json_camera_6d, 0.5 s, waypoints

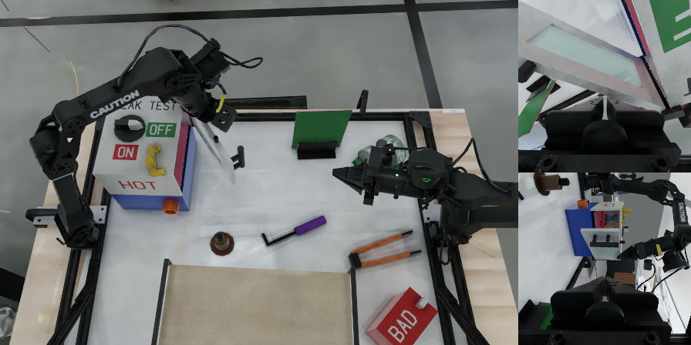R 175 2 899, -95 -15 27, -17 -48 -86, 0. L -123 -141 969, 19 16 97, -84 -49 25, 0. Camera 1034, -1 -43 -90
{"right": {"position": [0.175, 0.002, 0.899], "rotation": [-0.261, 0.864, -0.430, -0.168, -0.479, -0.861], "gripper": 0.000}, "left": {"position": [-0.123, -0.141, 0.969], "rotation": [-0.514, 0.857, -0.043, -0.837, -0.489, 0.246], "gripper": 0.000}}

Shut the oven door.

{"right": {"position": [0.175, 0.002, 0.899], "rotation": [-0.261, 0.864, -0.430, -0.168, -0.479, -0.861], "gripper": 0.000}, "left": {"position": [-0.145, -0.125, 0.963], "rotation": [-0.494, 0.868, -0.062, -0.851, -0.467, 0.240], "gripper": 0.000}}
